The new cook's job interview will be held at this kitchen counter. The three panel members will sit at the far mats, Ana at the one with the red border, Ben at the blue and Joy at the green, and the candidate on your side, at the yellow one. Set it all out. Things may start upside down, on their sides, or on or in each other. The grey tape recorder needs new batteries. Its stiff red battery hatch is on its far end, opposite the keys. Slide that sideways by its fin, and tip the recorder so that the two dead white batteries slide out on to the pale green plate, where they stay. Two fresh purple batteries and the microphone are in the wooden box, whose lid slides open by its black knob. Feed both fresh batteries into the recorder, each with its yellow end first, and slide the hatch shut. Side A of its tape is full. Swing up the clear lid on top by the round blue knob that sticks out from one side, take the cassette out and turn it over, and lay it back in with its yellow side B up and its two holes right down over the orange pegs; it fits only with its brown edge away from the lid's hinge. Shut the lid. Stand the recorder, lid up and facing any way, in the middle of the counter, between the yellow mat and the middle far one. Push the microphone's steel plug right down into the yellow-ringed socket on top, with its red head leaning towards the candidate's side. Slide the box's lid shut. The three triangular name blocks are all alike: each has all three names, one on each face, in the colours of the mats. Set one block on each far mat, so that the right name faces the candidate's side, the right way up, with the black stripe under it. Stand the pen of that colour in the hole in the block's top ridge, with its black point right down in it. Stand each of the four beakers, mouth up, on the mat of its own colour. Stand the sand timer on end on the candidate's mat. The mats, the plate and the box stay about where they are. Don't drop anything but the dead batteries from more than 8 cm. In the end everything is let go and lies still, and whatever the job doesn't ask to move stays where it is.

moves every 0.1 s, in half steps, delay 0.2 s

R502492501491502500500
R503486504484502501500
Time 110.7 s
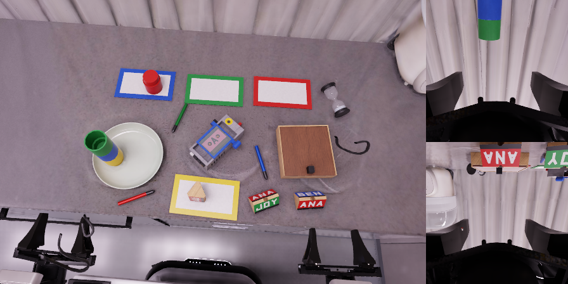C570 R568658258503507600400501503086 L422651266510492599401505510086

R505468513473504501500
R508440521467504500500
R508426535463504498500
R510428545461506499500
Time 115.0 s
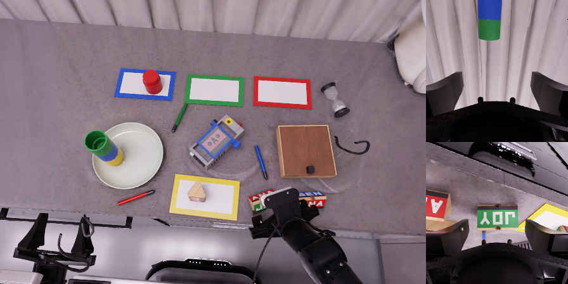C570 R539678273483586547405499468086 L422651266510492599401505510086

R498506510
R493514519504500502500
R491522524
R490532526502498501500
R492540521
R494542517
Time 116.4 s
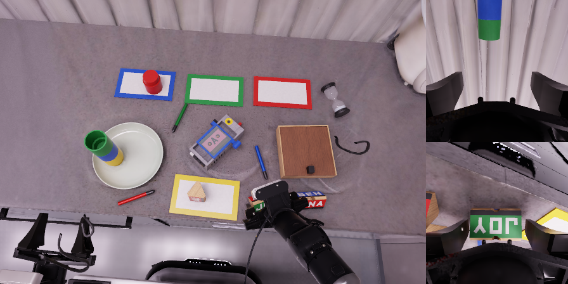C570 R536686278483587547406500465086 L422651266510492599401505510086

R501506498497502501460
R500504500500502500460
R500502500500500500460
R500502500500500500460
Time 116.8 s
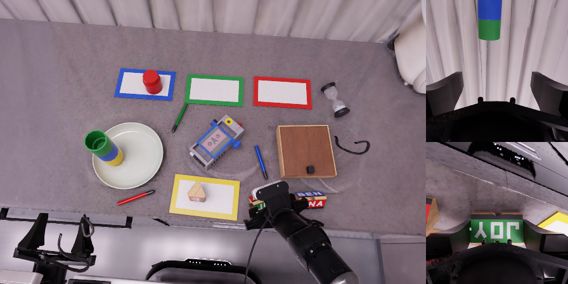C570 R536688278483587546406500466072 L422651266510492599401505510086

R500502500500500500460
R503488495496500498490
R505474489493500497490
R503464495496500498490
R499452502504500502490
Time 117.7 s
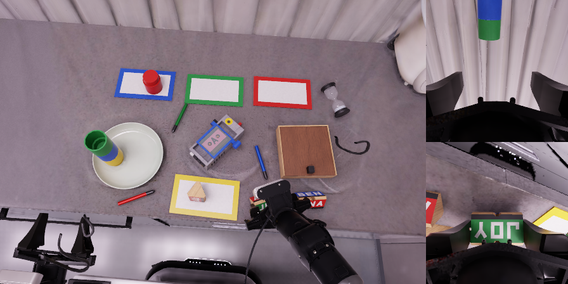C570 R537684277484588545406500467072 L422651266510492599401505510086

R498480504
R498480504
R498482504
R499490502
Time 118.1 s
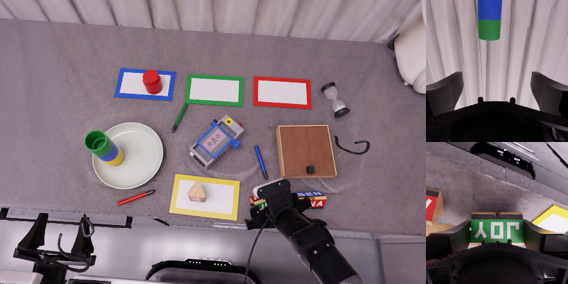C570 R537683277484588545406500467072 L422651266510492599401505510086

R499494502
hold
hold
hold
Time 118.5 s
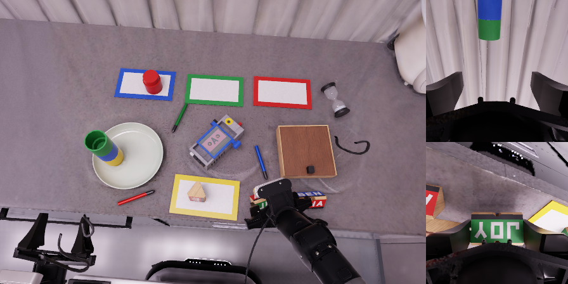C570 R536682278483588545406499467072 L422651266510492599401505510086

hold
R498486514502500501490
R495472529504502502490
R490446559507506503490
R484432581510510507490
R482428600510512507490
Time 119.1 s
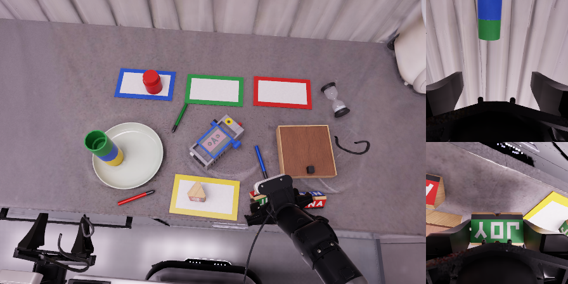C570 R536677281483586548406499467072 L422651266510492599401505510086

R480426612511514510490
R482440604509514509490
R483454592507512508490
R484462581506510507490
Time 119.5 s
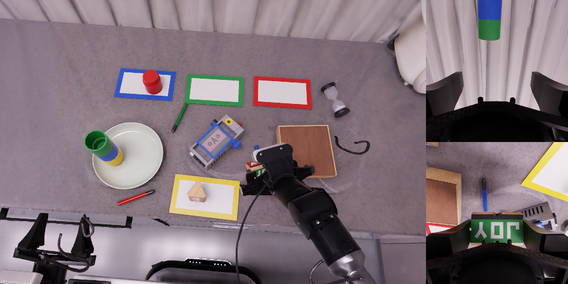C570 R532665297482582554404498472072 L422651266510492599401505510086

R488474558505508504490
R487474560506508505490
R484472567509508504490
R481466582511508505490
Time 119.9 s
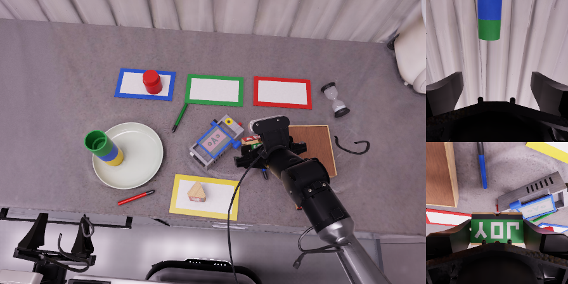C570 R530660310482580557403495477072 L422651266510492599401505510086

R487470565510506502490
R487472565510506502490
R484474570510508502490
R480472584512508503490
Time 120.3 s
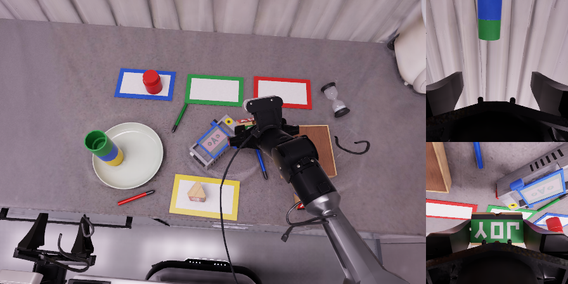C570 R526659321483579559402494480072 L422651266510492599401505510086

R486472562512508503490
R484472561512506503490
R481472568513508502490
R475470581514508502490
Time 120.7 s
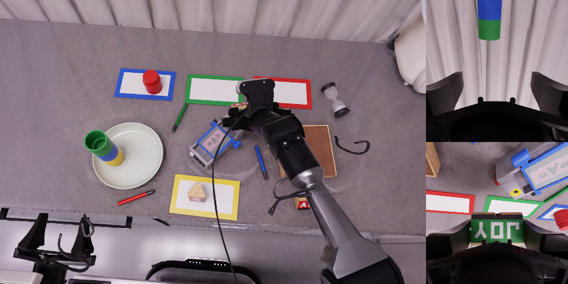C570 R523660333485578560402494483072 L422651266510492599401505510086

R482468558514506502490
R479474554514504502490
R474476559515504501490
R469476570518506500490
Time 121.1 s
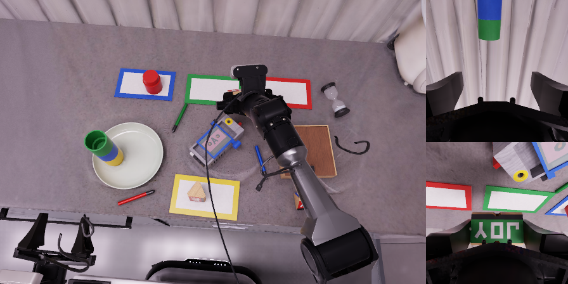C570 R521663345488577562401494487072 L422651266510492599401505510086

R469488565516506499490
R468498558514506498490
R476484542513504500490
R480478528513502500490
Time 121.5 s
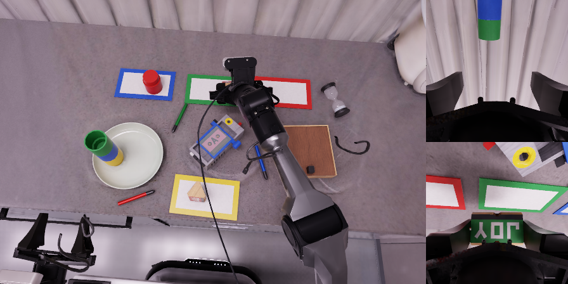C570 R517671356491577564401496490072 L422651266510492599401505510086

R482470520513500500490
R485452513515500501490
R490438506515500501490
R493426501516500503490
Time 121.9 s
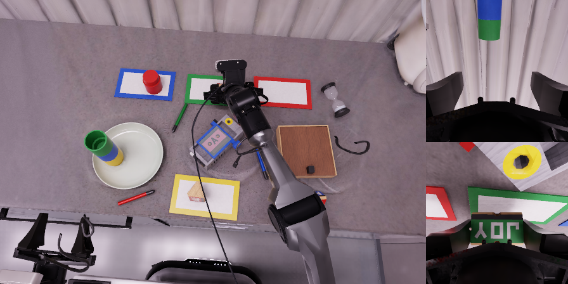C570 R514680361493578562400498491072 L422651266510492599401505510086

R495420502516500503490
R495418502516500503490
R495418502516500503490
R496426500514500502490
